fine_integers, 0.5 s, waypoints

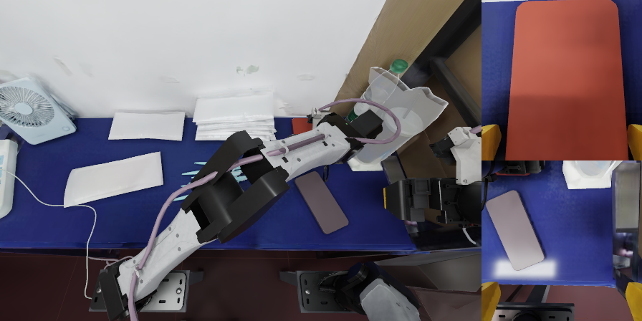R 160 -311 193, 38 1 -92, 1 -100 -1, 94. L 375 -199 14, 57 2 -82, 0 -100 -3, 93. Camera 52 5 540, 46 0 -89, 1 -100 0
16018,-31128,19303,-30710,-123,-6126,9362,37469,-19867,1396,-29731,143,-9371,9293

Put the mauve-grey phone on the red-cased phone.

16841,-28984,17428,-30329,-1429,-6343,9399,36575,-18319,6816,-30198,-26,-9847,9395
